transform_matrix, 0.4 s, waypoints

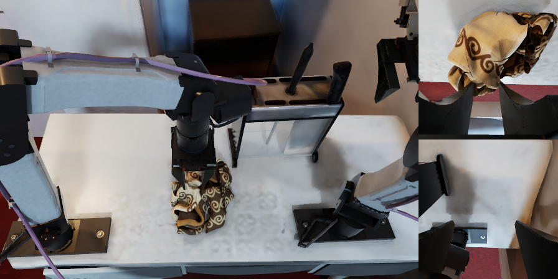R 203 -412 210, 33 1 -95, 0 -100 -1, 87. L 76 22 98, -2 2 -100, -1 -100 -2, 34. Camera -200 18 653, 56 -5 -82, -5 -100 3
right matrix: 0.945 0.005 0.326 0.203 0.002 -1.000 0.010 -0.412 0.326 -0.009 -0.945 0.210; gripper: 0.087
left matrix: 1.000 -0.009 -0.021 0.076 -0.008 -1.000 0.016 0.022 -0.021 -0.016 -1.000 0.098; gripper: 0.034

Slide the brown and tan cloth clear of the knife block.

right matrix: 0.946 0.005 0.325 0.203 0.002 -1.000 0.011 -0.412 0.325 -0.010 -0.946 0.210
left matrix: 1.000 -0.010 -0.011 0.101 -0.009 -0.999 0.038 0.070 -0.011 -0.038 -0.999 0.099; gripper: 0.000
